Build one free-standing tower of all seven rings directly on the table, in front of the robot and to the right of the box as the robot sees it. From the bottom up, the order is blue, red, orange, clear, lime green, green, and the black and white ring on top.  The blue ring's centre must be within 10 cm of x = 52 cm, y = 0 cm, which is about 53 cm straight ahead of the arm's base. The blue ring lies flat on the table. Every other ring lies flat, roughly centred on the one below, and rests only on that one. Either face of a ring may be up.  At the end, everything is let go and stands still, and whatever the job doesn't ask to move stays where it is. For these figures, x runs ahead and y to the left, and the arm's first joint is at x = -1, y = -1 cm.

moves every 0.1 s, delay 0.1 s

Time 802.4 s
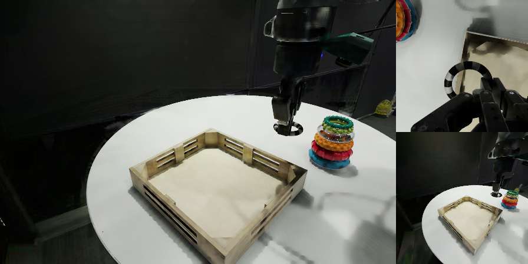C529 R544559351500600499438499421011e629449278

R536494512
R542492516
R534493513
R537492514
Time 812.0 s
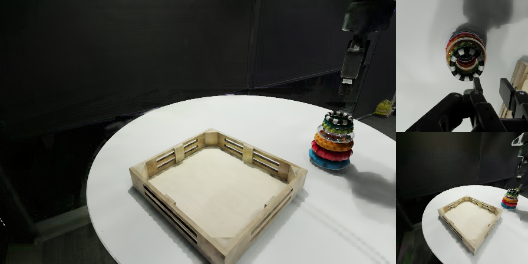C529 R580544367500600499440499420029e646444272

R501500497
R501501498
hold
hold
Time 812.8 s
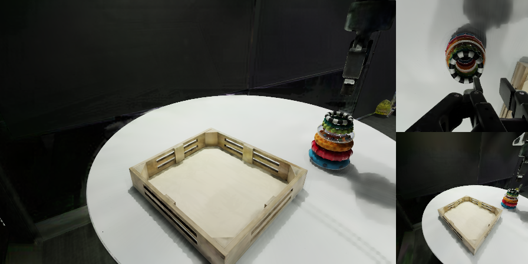C529 R581544366500600499439499421029e647444271

hold
hold
hold
hold
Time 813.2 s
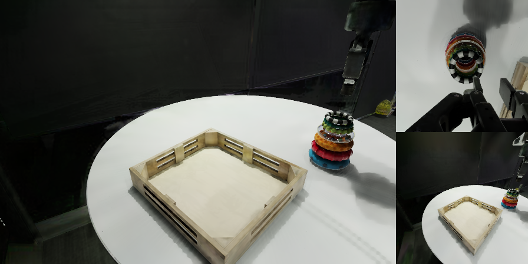C529 R581544366500600499439499421029e647444271

hold
hold
hold
hold
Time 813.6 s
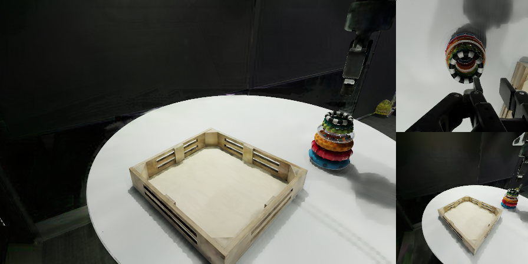C529 R581544366500600499439499421029e647444271

done
